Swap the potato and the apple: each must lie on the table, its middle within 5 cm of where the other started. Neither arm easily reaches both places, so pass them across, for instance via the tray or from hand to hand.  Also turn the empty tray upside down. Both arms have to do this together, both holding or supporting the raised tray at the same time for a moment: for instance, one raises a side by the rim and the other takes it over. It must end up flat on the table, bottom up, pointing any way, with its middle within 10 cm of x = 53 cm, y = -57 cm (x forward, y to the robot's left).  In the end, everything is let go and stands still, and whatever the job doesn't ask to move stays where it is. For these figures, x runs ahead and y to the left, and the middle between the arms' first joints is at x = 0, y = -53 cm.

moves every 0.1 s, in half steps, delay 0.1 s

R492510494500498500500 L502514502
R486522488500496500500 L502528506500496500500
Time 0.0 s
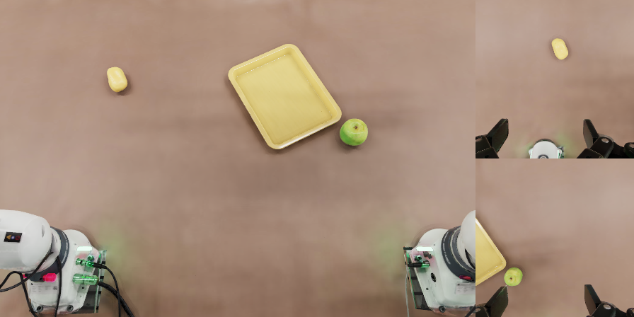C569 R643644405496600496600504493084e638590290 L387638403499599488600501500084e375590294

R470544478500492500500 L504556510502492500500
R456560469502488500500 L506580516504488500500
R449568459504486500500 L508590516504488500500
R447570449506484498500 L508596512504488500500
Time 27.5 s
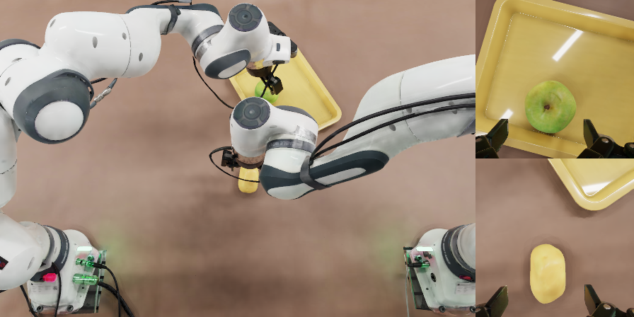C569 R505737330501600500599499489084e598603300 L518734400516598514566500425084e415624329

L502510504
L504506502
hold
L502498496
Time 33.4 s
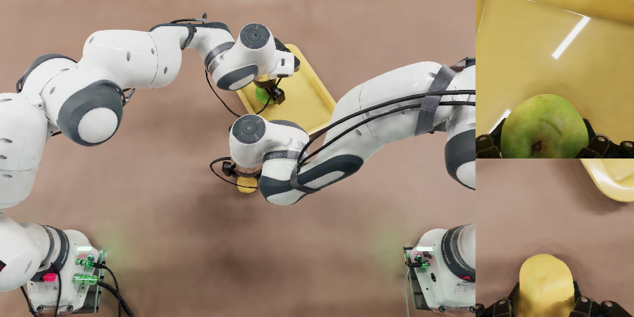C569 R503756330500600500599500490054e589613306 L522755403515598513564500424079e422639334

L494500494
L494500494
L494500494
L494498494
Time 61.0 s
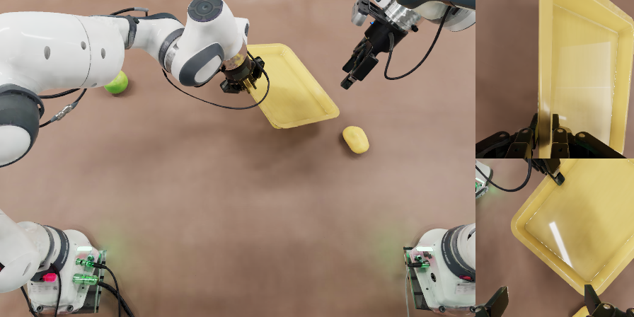C569 R564695376452582468524547585082e630591292 L507718387528596506581472551014e406604313

R469440546492472528500 L478404490456482493490
R467440548492470528500 L478414492454482493490
R467442548492470528500 L482420492452480491490
R467440548492470528500 L484428492452480491490
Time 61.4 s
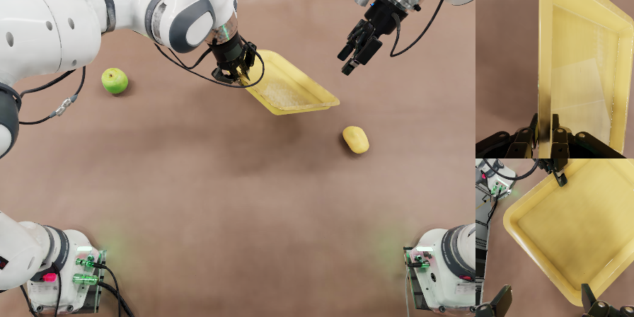C569 R561685380448576460508551586078e629593299 L502704383529595487575486564014e401602313

R469440548492470528500 L486432492452478491490
R469440548492470528494 L486436494452476493490
R469440548494470528494 L488438494450474493490
R467440548494470528492 L490442496450474493490
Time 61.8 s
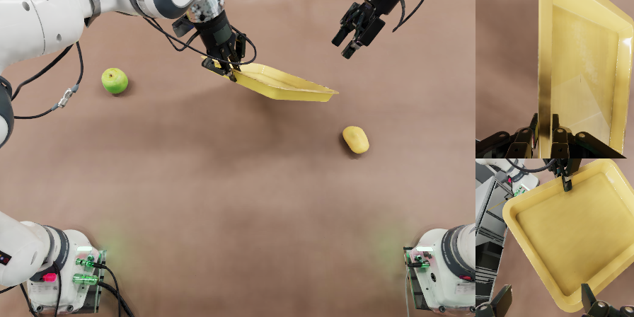C569 R558676384446569451492553584075e627597307 L497693379533589467568502573014e398602315

R465438546494470528500 L492448500450472493490
R463440543492468528500 L494458504448472493490
R461440539492468530500 L494466506448472493490
R456452531494470528500 L494474508450474493490
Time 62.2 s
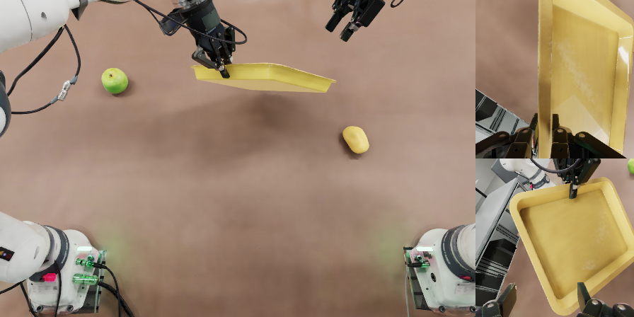C569 R553667388446562443476553581069e625602316 L493684376539578451559520578014e395602317

R458466523494472526500 L496482510456476493490
R462476515496476522500 L500486512462480495490
R472484510496482518500 L506492514474486494490
R478492504496484516494 L508490514478488494490
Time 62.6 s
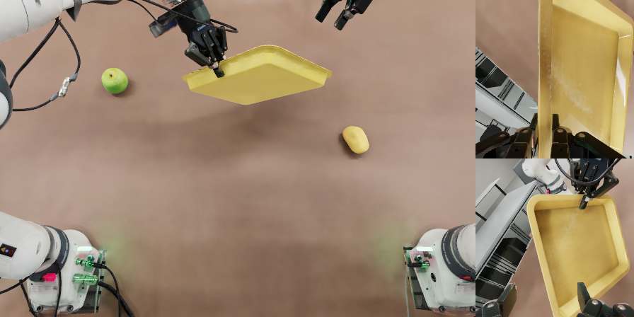C569 R548661390447556436462552577069e623608324 L490681374545567440552536578014e394604321

R484496498496486516494 L510486516480488494490
R484498494496486516495 L508484516480488494490
R482500492496486516500 L504484516480488494490
R484500494496488514500 L504486518482488494490
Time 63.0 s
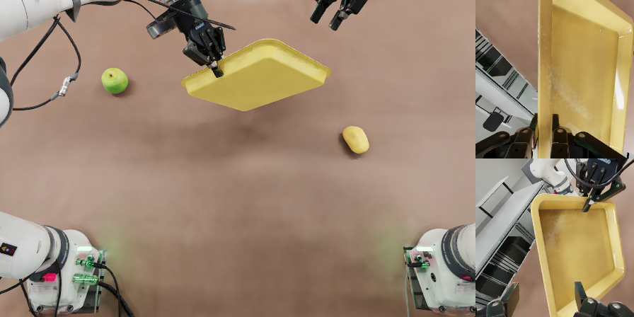C569 R546661389449554433457551574064e622610327 L489679373547562437549542577014e393604322

R486500496496490514500 L504488520484488494490
R488500496496490512500 L506488520484490494490
R492500498496492512500 L508492520488492494490
R494498500496492510500 L508496520490494494490
